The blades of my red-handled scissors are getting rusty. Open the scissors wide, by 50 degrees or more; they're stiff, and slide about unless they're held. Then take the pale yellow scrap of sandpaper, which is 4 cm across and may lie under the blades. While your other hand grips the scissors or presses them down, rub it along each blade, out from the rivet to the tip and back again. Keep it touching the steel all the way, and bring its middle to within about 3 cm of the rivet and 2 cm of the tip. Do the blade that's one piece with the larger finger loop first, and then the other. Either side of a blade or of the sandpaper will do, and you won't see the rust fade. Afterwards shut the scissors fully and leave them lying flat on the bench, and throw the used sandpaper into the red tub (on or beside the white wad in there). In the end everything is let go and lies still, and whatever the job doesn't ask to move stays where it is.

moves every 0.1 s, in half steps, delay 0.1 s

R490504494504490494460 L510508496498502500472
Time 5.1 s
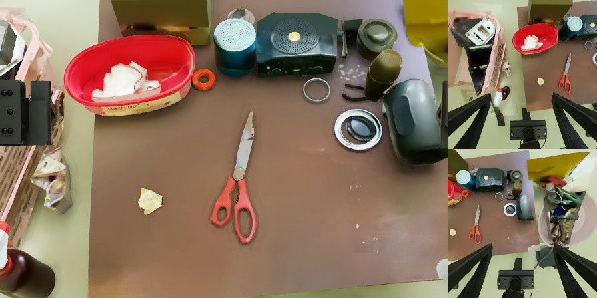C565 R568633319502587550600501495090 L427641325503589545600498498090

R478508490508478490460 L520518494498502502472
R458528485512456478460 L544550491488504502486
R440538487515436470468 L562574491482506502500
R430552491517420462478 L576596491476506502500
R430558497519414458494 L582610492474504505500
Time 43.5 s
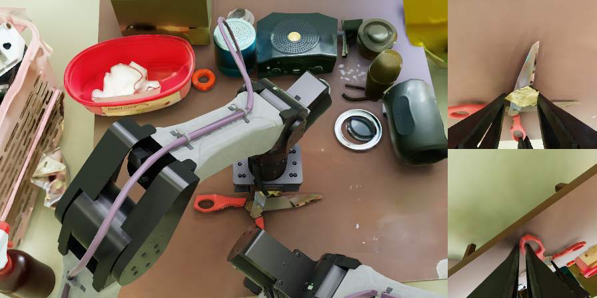C565 R507702293479593529416467543008 L504709326500600499600500500045

L501500540480502500490
L497502534482504502490
L495504530486504504490
L497504532490504504490
R502502496 L497506536494504504490
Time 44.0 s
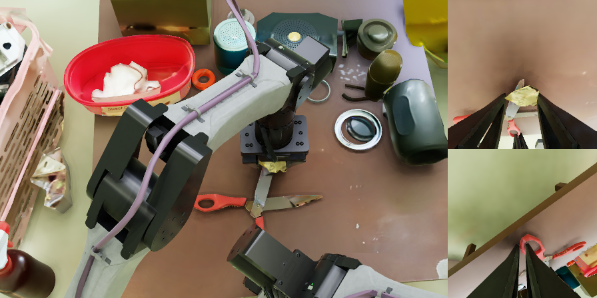C565 R507702293479593530416467543008 L508707336501600490600499501045

R502502498 L497510538496502504490
R502502496 L495506534
R502502496 L493502526498502502490
R502502496 L488496510
R502502496 L488492498500504502490
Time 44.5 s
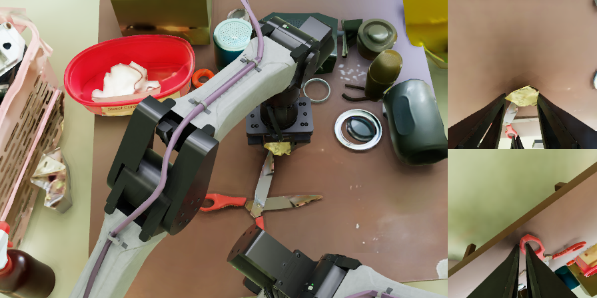C565 R507702294478593530416467543008 L510707342502599490600498501045

R502502496 L488492488
R502502496 L486492482
R502502496 L483492474
R502502496 L481492468
R502502496 L481492462
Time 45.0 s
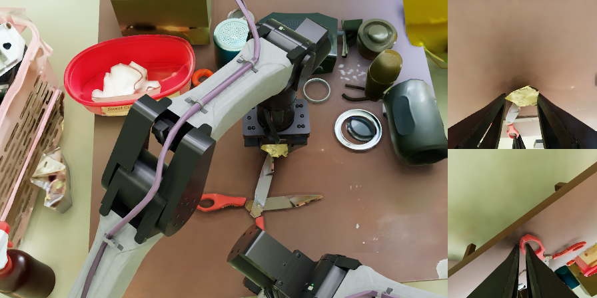C565 R507702294478593530416467543008 L508707340502599490600498501045

R502502496 L481494458
R502502496 L483494452
R502502496 L485496450
R502502498 L487496450508500502490
R502504496 L487496452514500502490
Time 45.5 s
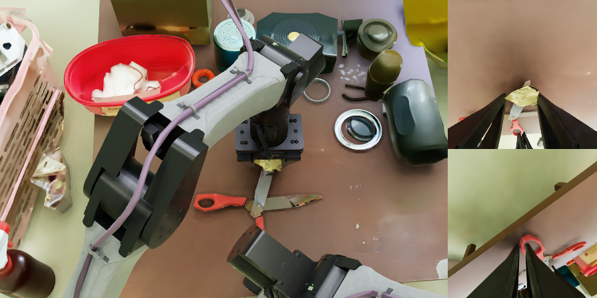C565 R507702294478593530416467543008 L506707334501599490600498499045

R502502498 L487496456518498502490
R502502498 L491494464522498500490
R502502498 L491492470522498498490
R502502498 L491492470522498498490
R502502498 L494490480518496498490
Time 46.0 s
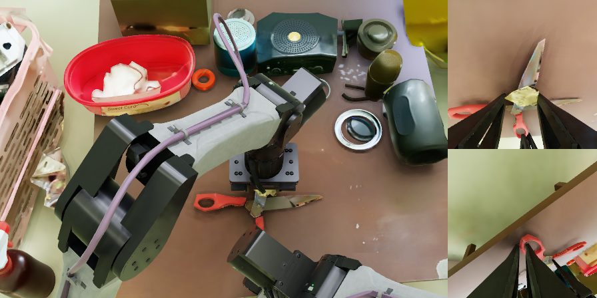C565 R507702294478593530416466543008 L502709323500600498600500498045

R502502498 L496488486514496498490
R502502498 L494492488506498500490
R502502498 L492494486
R502502498 L494496486498500502490
R502502498 L494500488
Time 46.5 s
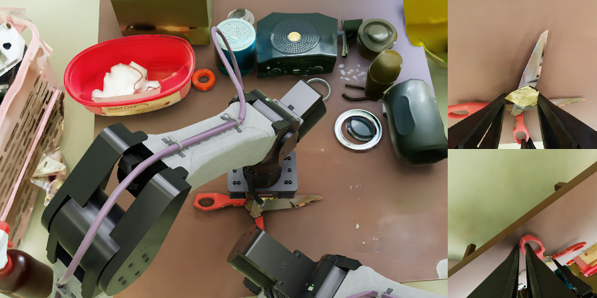C565 R507702294478593530416466543008 L502709323501600503600499499045

R502502498 L496490494
R502502498 L498482502
R502502498 L498466500500502502490
R502502498 L500456500500506502490
R502502498 L500466494496534506490
R502502498 L502474492494560508490
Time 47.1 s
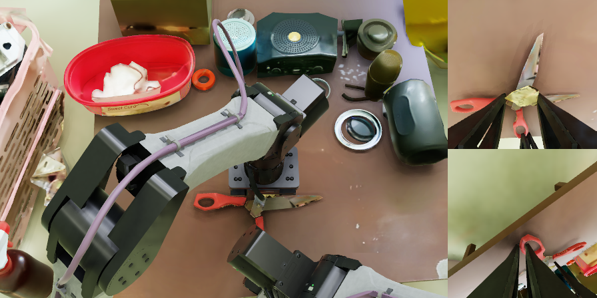C565 R507702294478593530416466543008 L503706324499600502600501497045

R502502498 L506482488492588510490
R502502498 L506494482488604514490
R502502498 L504498480488614516490
R502502498 L504496484488620516490
R502502498 L502492486490622516490
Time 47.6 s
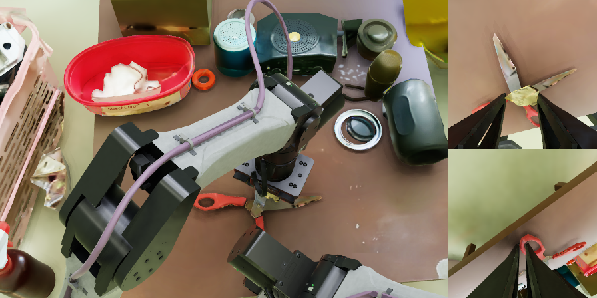C565 R507702294478593530416466543008 L504704324494600498582504443045

R502502498 L502492490490624516490
R502502498 L502492488490624516490
R502502498 L502494490488624516490
R502502498 L502496492488620516490
R502502498 L502500492490616516490
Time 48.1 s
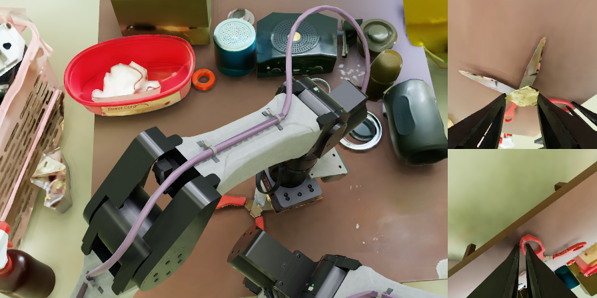C565 R507702294478593530416466543008 L507703325487599499530503405045

R502502498 L500512494492588512490
R502502498 L498520496494560510490
R502502498 L496520500496536506490
R502502498 L496514502498520504490
R502502498 L496506500500512502490
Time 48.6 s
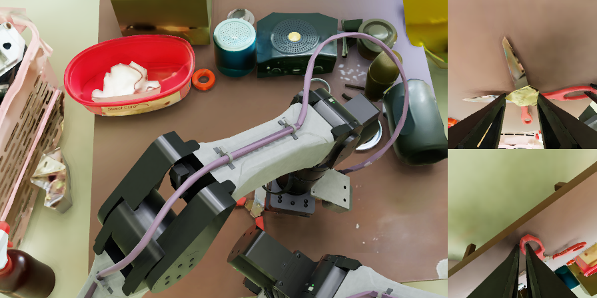C565 R507702294478593530416466543008 L508705325481598502488499401045

R502502498 L496504498500508502490
R502502498 L496504498500506502490
R502502498 L496504498
R502502498 L496504498
R502502498
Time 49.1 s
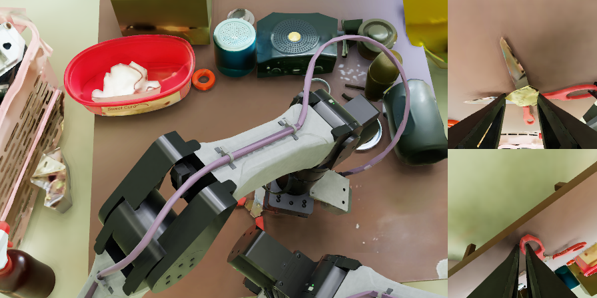C565 R507702294478593530416466543008 L508706326481598502484499401045

R502502498
R502502498
R502502498
R502502498
R502502498
R502502498 L504504498500508498490
R502502498 L506510498500514498490
R502502498 L508514500502514498490
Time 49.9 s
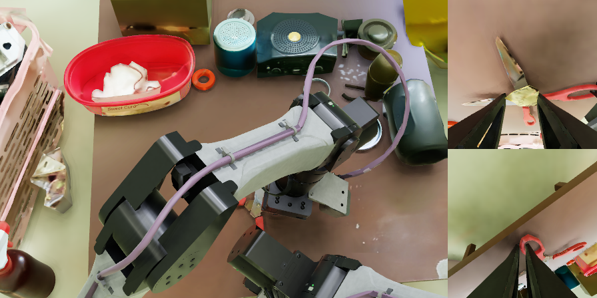C565 R507702294478593530416466543008 L508707325480598502481499402045

R502502498 L510510504502512498490
R502502498 L508502506504506496490
R502502498 L504494506504504496490
R502502498 L492490504
R502502498 L484484504
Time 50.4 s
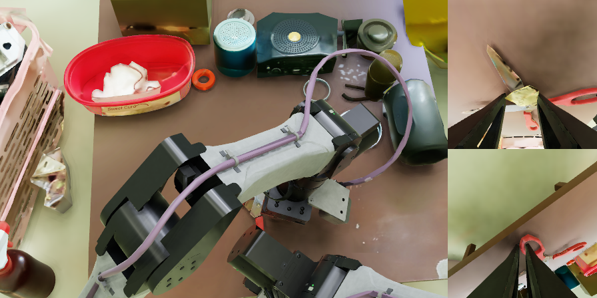C565 R507702294478593530416466543008 L509709325481598504476500403045

R502502498 L482486502
R502502498 L480486500
R502502498 L486490502
R502502498 L488494502
R502502498 L494498504500496500490
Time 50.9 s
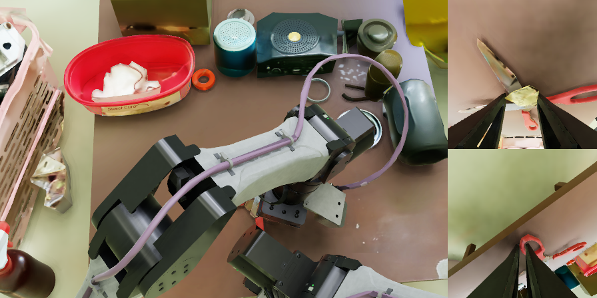C565 R507702294478593530416466543008 L507709325482598505474501403045

R502502498 L496502504498496502490
R502502498 L504500504
R502502498 L510500506
R502502498 L520502506
R502502498 L526502507
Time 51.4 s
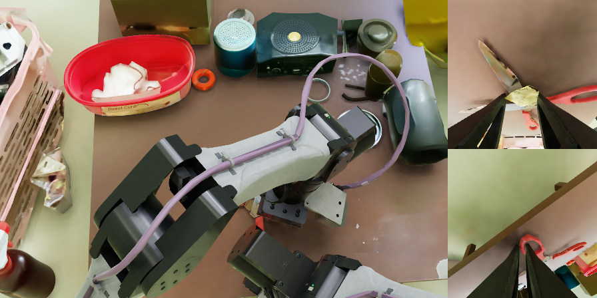C565 R507702294478593530416466543008 L508709325481598505474500403045

R502502498 L536504507498496496490
R502502498 L544506505498496492490
R502502498 L548506505496496490490
R502502498 L554506503494494488490
R502502498 L556506503494494488490
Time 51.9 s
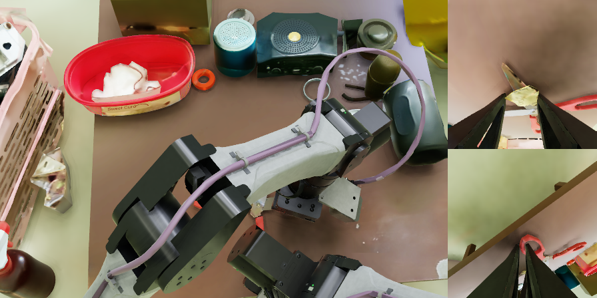C565 R507702294478593530416466543008 L515709328484599506473501404045

R502502498 L556506499494494488490
R502502498 L554506497494494492490
R502502498 L554506497494494494490
R502502498 L544500497494494496490
R502502496 L534494495496494496490
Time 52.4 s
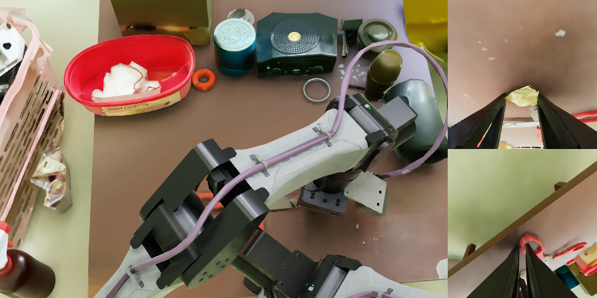C565 R507702294478593530416466543008 L525709329489599506473503404045

R502502498 L514490494496494496490
R502502498 L500486494496494496490
R502502498 L490488494496494498490
R502502498 L484488494498494498490
R502502496 L476486494498494496490
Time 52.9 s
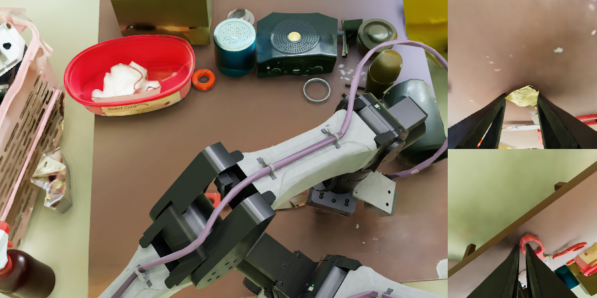C565 R507702294478593530416466543008 L527710328489599505473502404045

R502502498 L472486495498494496490
R502502498 L468486497500494498490
R502502498 L466486503
R502502496 L462486505502496500490
R502502496 L458486507502496502490
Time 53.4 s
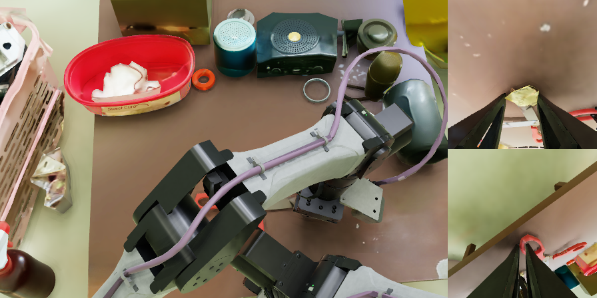C565 R507702294478593530416466543008 L522710326488599504474501403045

R502502498 L458484507504496504490
R502502498 L454484505504496506490
R502502496 L450482505504496508490
R502504496 L450482507504498508490
R502504496 L450482507504498504490
